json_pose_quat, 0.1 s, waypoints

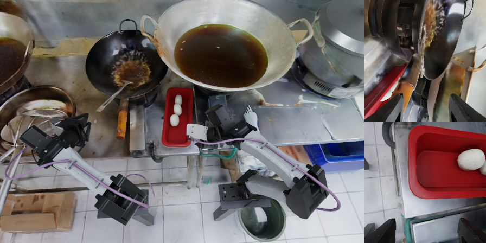R 201 -70 180, 31 51 -81, 95 -14 28, 52. L 245 346 294, 88 -31 -36, 36 -8 93, 37. Camera -178 17 991, 49 -3 -87, -6 -100 0
{"right": {"position": [0.201, -0.070, 0.180], "rotation": [0.083, -0.691, -0.652, -0.300], "gripper": 0.052}, "left": {"position": [0.245, 0.346, 0.294], "rotation": [0.467, 0.662, 0.494, 0.316], "gripper": 0.037}}

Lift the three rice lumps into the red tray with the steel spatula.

{"right": {"position": [0.195, -0.072, 0.172], "rotation": [0.089, -0.691, -0.661, -0.279]}, "left": {"position": [0.245, 0.346, 0.296], "rotation": [0.466, 0.664, 0.492, 0.315], "gripper": 0.038}}
